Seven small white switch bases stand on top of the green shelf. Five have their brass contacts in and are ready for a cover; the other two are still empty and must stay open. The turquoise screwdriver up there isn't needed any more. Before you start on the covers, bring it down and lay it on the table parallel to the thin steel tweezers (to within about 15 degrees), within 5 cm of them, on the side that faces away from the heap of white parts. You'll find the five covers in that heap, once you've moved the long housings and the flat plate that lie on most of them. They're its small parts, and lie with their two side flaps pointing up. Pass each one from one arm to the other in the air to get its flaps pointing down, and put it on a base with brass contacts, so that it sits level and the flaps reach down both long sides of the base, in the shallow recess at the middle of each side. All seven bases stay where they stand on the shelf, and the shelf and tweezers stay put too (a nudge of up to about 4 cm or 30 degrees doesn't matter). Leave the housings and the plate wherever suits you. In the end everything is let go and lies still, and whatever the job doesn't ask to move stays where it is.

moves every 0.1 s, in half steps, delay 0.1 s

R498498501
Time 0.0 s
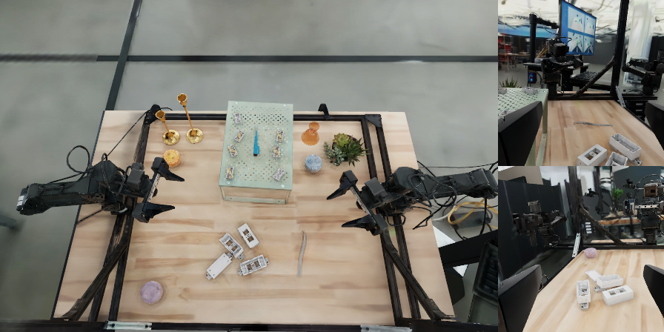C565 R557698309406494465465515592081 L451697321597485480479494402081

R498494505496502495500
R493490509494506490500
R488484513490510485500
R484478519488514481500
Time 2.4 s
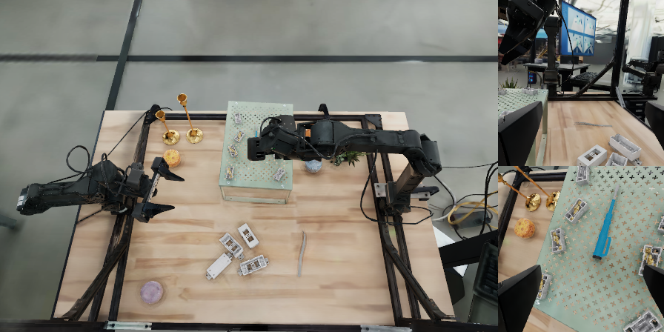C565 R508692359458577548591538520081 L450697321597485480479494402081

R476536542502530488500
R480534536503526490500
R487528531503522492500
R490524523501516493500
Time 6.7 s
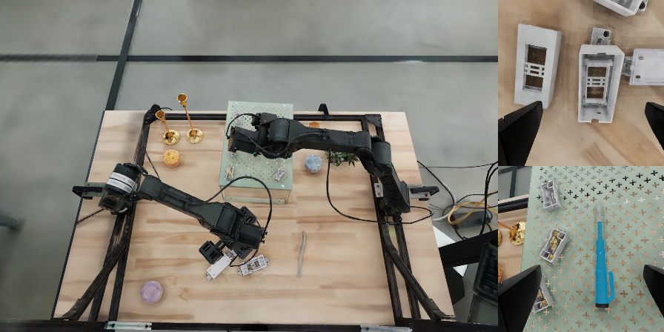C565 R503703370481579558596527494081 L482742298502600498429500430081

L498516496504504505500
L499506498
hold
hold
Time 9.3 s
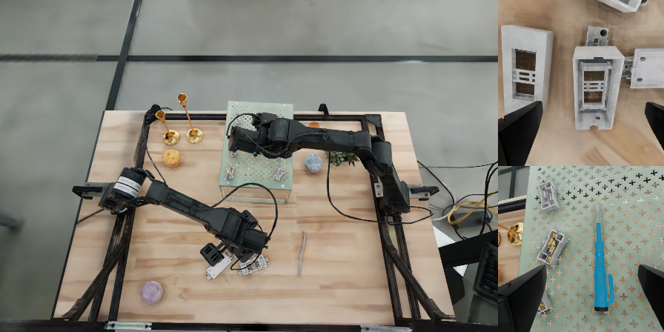C565 R503704371481579558596527494068 L482744297498600500427499431079

R503522514500500500466 L502504495498498501477
R503520514500500500478 L502506495500498500482
R502524510499500498482 L500514496501500502484
R500526506499500498493 L501518497501500502493
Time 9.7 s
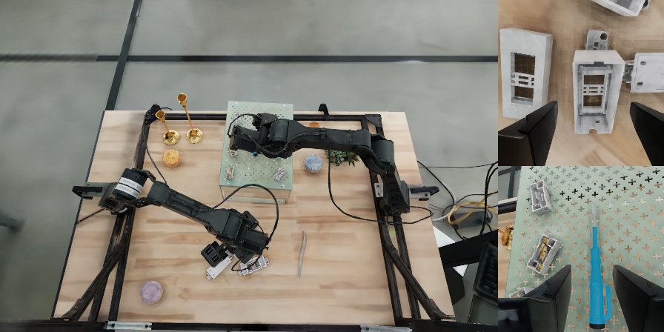C565 R503708373482579559596527494030 L483745296498600500428498431055

R501524502 L502522499
R500522500 L502522499
R502514499 L499516498
R502508499 L500510500
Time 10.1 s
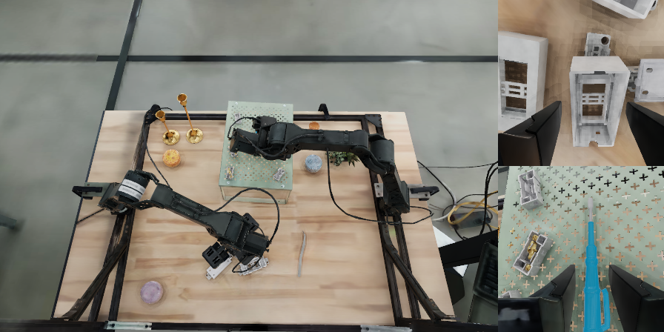C565 R503713374482579558596526494026 L483749296497600500428498431051

hold
hold
R500502500500500500475 L498500501500500500460
R499502498500500500475 L498500501500500500460
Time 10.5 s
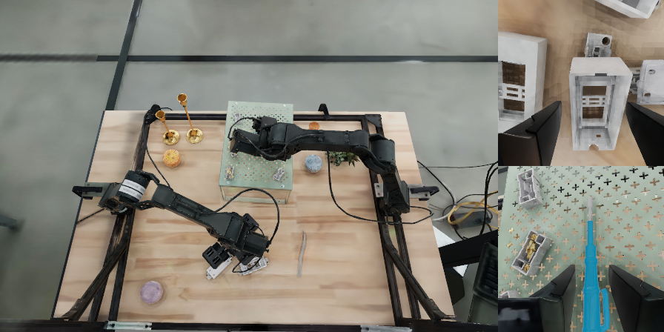C565 R503713374482579559596527494020 L483750296497600500428498431045

R500502500500500500486 L500500500500500500462
R500500500500500500489 L500500500500500500466
R500500500500500500489 L502500499500500500466
R499500498500500500489 L500500500500500500466
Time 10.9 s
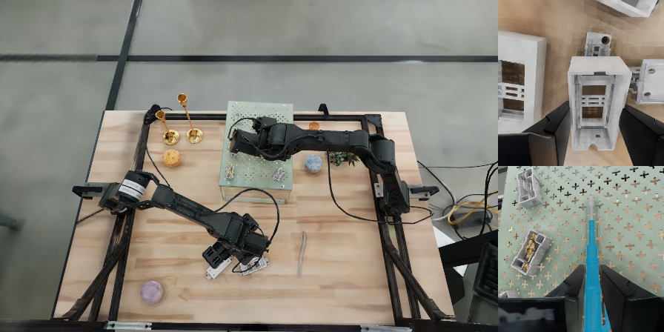C565 R503713374482579559596527494012 L483750296497600500428498431035

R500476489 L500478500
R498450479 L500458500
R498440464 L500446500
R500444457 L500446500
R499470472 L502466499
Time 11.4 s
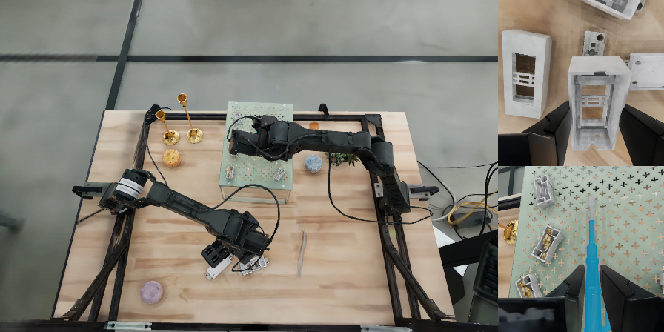C565 R503705369482579558596526494012 L483742296497600500428498431035

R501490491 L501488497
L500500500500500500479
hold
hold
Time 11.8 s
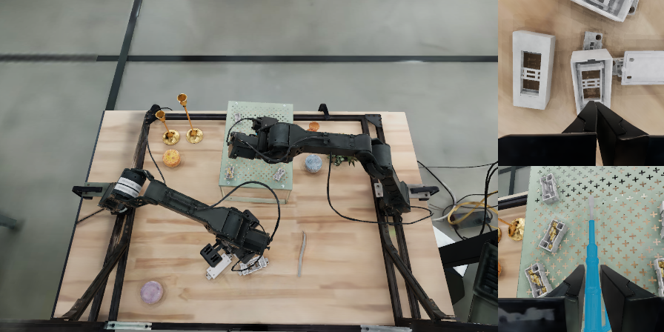C565 R503702366482579558596526494012 L483739296497600500428498431000

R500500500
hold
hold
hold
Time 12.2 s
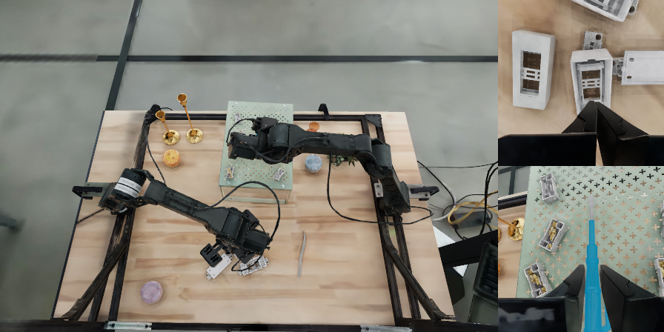C565 R503703366482579558596526494012 L483739296497600500428498431000

hold
L494480490497504493500
L475438471491510478500
L457406457486516467500
L458422465488514470500
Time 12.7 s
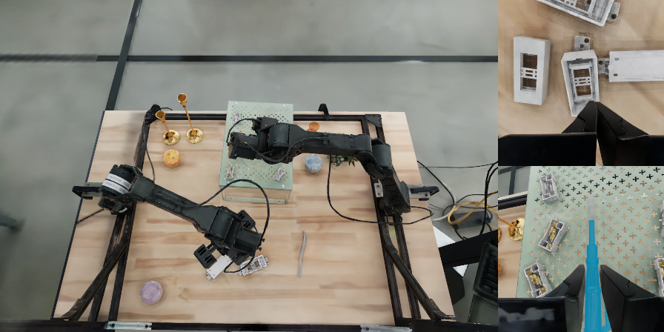C565 R503703366482579558596526494012 L480731293507600496425503434000

L477464486494506485500
L495492498
hold
hold
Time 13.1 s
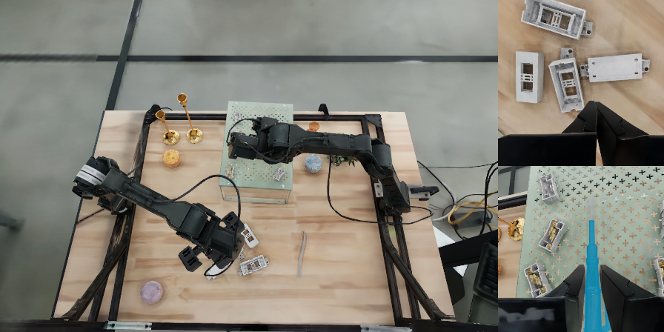C565 R503702366482579558596526494012 L476724289516598492422508438000

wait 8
R501498497
R503500490498494496490
R503500481497486493490
R505502470495480489490
R507502458493472488490
R510500451490466487490
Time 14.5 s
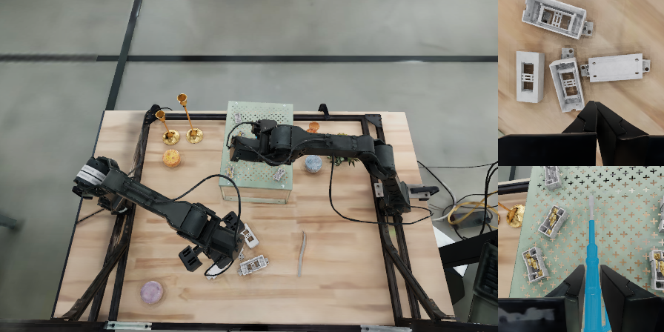C565 R504702362480581555598521503012 L476724289516598492422508438000

R515502442490460485490
R519500436491454482490
R523502430490450480490
R527500424489444483490
